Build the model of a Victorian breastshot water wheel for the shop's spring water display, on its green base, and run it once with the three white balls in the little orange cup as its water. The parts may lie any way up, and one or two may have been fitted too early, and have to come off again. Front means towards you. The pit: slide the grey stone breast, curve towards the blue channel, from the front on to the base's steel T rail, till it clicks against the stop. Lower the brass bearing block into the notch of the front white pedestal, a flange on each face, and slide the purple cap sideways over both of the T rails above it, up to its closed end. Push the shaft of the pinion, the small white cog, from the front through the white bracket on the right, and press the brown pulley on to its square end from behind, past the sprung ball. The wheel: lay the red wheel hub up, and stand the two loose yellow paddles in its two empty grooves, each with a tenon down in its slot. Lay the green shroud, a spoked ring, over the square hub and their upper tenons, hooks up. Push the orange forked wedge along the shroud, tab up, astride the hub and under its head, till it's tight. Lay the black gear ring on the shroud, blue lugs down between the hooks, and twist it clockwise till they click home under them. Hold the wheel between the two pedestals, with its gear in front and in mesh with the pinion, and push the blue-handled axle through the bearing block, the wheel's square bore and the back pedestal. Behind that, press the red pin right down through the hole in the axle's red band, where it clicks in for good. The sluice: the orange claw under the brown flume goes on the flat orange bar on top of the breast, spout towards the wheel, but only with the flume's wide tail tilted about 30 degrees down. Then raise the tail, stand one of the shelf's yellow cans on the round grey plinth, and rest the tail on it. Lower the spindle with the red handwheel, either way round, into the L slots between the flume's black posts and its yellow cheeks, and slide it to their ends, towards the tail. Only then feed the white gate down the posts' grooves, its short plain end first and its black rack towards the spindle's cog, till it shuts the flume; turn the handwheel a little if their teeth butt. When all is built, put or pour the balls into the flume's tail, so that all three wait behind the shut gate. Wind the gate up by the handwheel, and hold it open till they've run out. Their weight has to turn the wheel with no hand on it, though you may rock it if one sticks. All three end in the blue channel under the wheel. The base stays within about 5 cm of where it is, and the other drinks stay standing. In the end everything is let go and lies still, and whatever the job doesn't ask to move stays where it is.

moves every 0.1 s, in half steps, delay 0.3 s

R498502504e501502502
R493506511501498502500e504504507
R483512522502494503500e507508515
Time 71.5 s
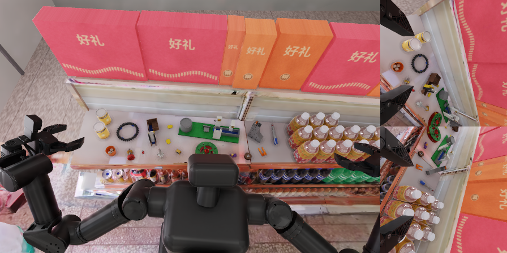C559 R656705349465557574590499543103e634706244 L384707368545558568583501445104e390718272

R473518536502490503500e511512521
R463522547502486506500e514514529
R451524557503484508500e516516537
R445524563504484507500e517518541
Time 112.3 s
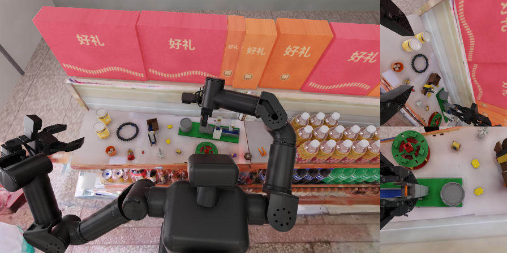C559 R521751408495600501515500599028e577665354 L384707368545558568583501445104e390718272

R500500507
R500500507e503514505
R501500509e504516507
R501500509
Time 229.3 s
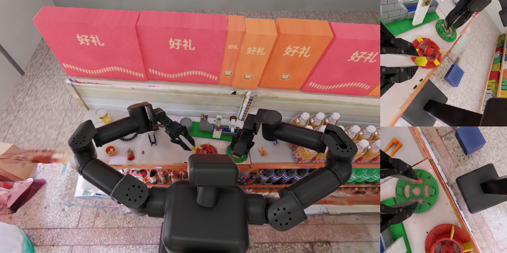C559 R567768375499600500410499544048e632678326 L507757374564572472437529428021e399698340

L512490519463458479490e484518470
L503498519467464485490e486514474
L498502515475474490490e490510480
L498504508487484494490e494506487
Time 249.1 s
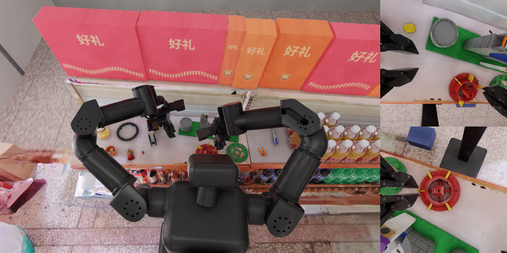C559 R539762377500600500467500594012e597650341 L480761395530595488509485402032e410670347

L497502499
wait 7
L495510510500498504500e510496508
L486528537502492518500e544480529
L472542568506486532500e585462548
L462536586510486539500e609454552
L457520589515488538500e607460542
L469506567513492528500e578474526
L489498528506496513500e537488510
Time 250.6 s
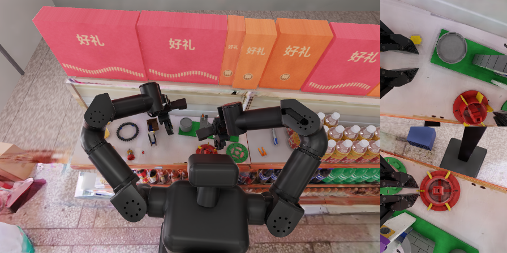C559 R539762377500600500467500594012e597650341 L475767405516599493519490402032e419667352

L499498506
hold
hold
hold
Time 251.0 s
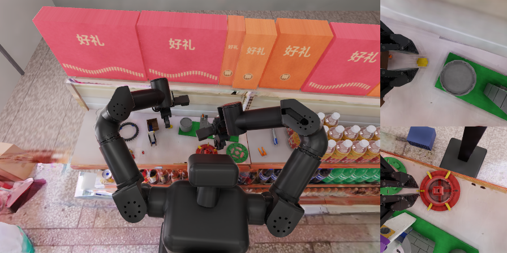C559 R539762377500600500467500594012e597650341 L470769415500600501524501403032e432662357

hold
hold
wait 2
L500502500500500500507
L499506498500500500507
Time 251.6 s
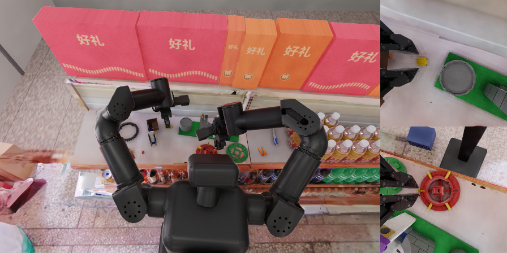C559 R539762377500600500467500594012e597650341 L470768415500600500524500403032e433662357

L499508498500500500505
L500508496
L500510496
L498510497
L497510495
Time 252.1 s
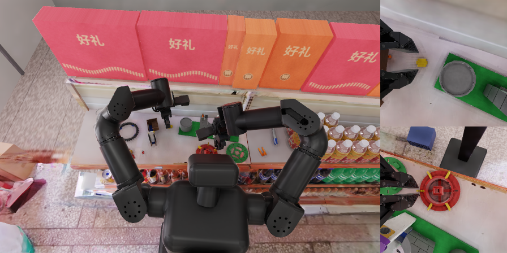C559 R539762377500600500467500594012e597650341 L470769415500600501524501403038e433662357

L497508495
L498510497
L498510497
L498510497
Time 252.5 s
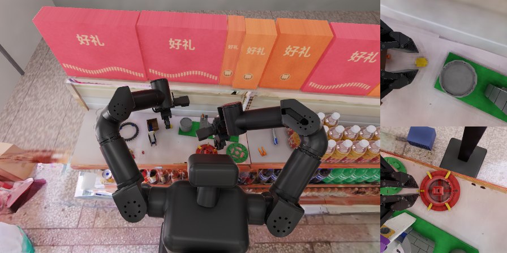C559 R539762377500600500467500594012e597650341 L470770415500600501524501403038e433662357

L498508497
L498506497
L498504497
L498504497
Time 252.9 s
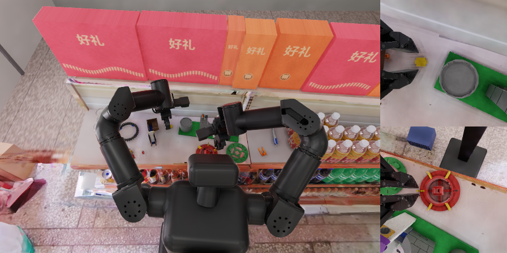C559 R539762377500600500467500594012e597650341 L470771415500600501524501403038e432663357

L498504497
hold
hold
hold
hold
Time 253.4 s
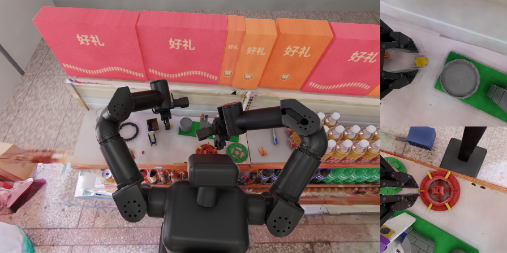C559 R539762377500600500467500594012e597650341 L470772415500600501524501403038e432663357

L500502500
L500504500
L500506500
L500504500
L500504500
L501506502
L501506502
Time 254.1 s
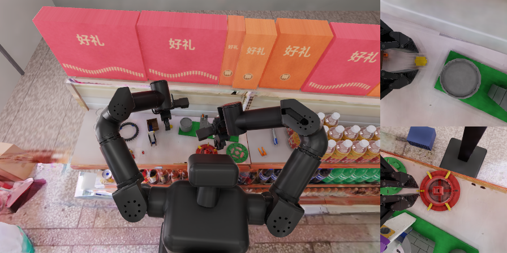C559 R539762377500600500467500594012e597650341 L469773414500600501524501403038e432664358

hold
L501504502
L501504502
L500500500
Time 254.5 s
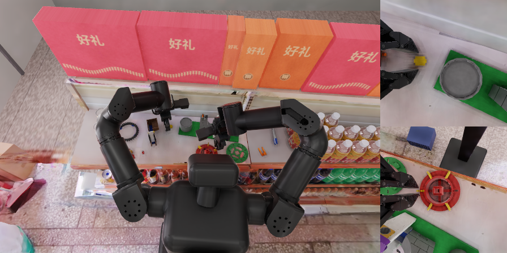C559 R539762377500600500467500594012e597650341 L469774414500600500524500403038e432664358

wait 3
L500498500
L500496500
L500496500500500500472
L501496502500500500472
L501498502500500500480
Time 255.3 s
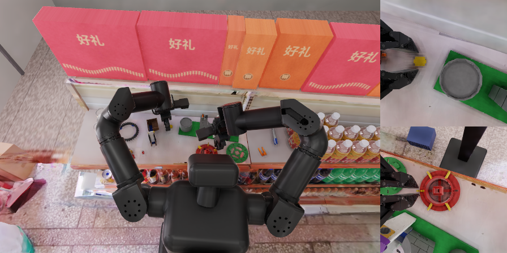C559 R539762377500600500467500594012e597650341 L470774415500600501524501403039e432664358

L500500500500500500491
L500500500500500500491
L500500500500500500491
hold
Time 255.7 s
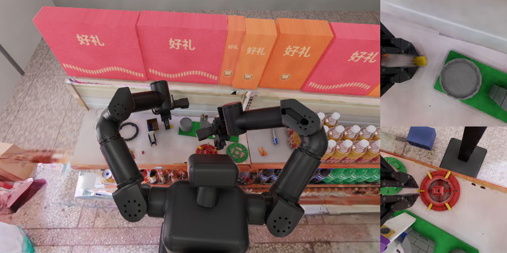C559 R539762377500600500467500594012e597650341 L470774414500600501524501403021e432663357

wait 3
L506466494
L511432488
L527410478
L538408467
L544408461
L546408461
L529442479
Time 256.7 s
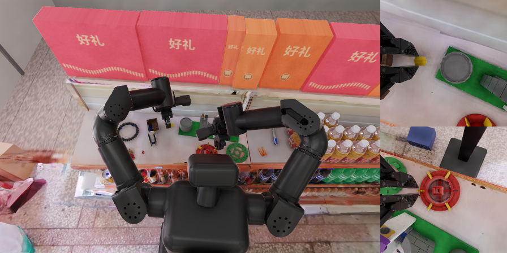C559 R539762377500600500467500594012e597650341 L473762409500600499525499403021e432657354

L511476498
hold
hold
hold
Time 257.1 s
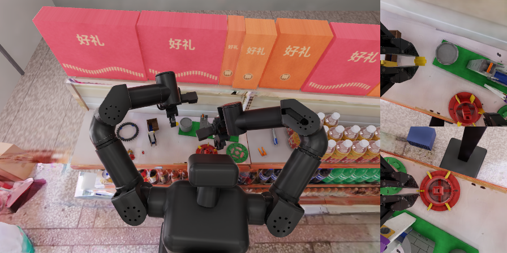C559 R539762377500600500467500594012e597650341 L479748403500600500524500403021e434650349

L506500501499502498490e500502500
L519506504499506491490e493508504
L537512510501512483490e483520506
L553514509498518475490e472530508
L564514504496522467490e464540511
L568512502497526462490e459548510
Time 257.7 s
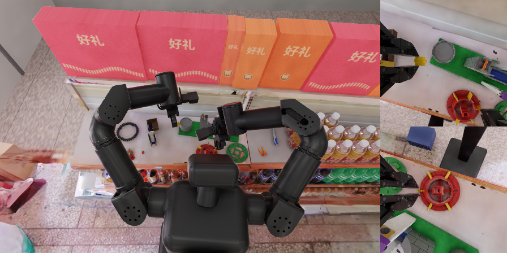C559 R539762377500600500467500594012e597650341 L483749404505600500521499402021e432651350

L564508497499530461490e452554507
L558504487499532461490e451560505
L550498478499534461490e450564499
L534494471500536462490e449564494
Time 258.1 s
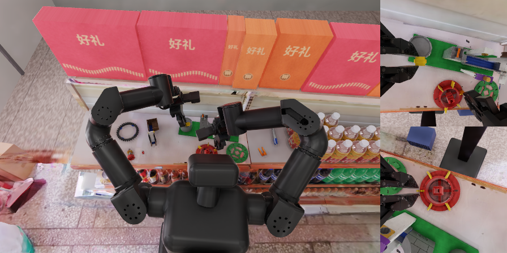C559 R539762377500600500467500594012e597650341 L497750404529596495501495400021e425658351

L516494466501538464490e450564489
L500496462504536469490e450562484
L484500460507532474490e453558478
L475502457507532477490e456552476
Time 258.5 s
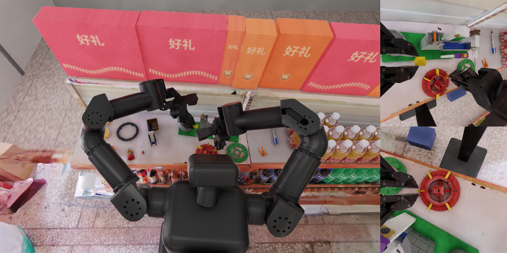C559 R539762377500600500467500594012e597650341 L507748399552584484472499404021e415670351

L468506456507530481490e463546476
L463512464509524487490e469538477
L466512469506520491490e474530478
L472510475504514495490e483522485
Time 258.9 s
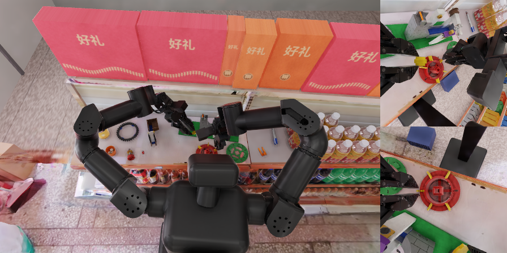C559 R539762377500600500467500594012e597650341 L504747390561575473449511415021e407681347

L483508487503508498490e489514490
L492504495e495506496
hold
L497502502
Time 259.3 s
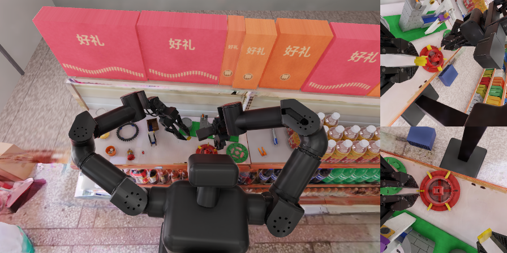C559 R539762377500600500467500594012e597650341 L498749384561572468439517423021e402686343

L497502502
L497502502
hold
hold
hold
